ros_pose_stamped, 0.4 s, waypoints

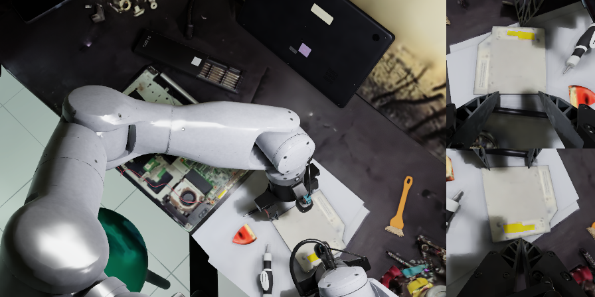R 318 -69 18, 29 19 -94, 88 -44 18, 0. L 361 66 17, -7 -31 -95, -97 25 -1, 68. Camera 92 7 1102, 24 22 -95, 68 -74 0
right_pose: {position: {x: 0.3184, y: -0.0689, z: 0.0175}, orientation: {x: -0.831, y: -0.527, z: -0.176, w: 0.006}}
right_gripper: {position: 0.0000}
left_pose: {position: {x: 0.3608, y: 0.0661, z: 0.0165}, orientation: {x: 0.605, y: -0.780, z: 0.100, w: 0.123}}
left_gripper: {position: 0.0681}

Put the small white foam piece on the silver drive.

right_pose: {position: {x: 0.3175, y: -0.0775, z: 0.0336}, orientation: {x: -0.831, y: -0.527, z: -0.176, w: 0.004}}
left_pose: {position: {x: 0.3631, y: 0.0704, z: 0.0324}, orientation: {x: 0.607, y: -0.779, z: 0.101, w: 0.120}}
left_gripper: {position: 0.0677}
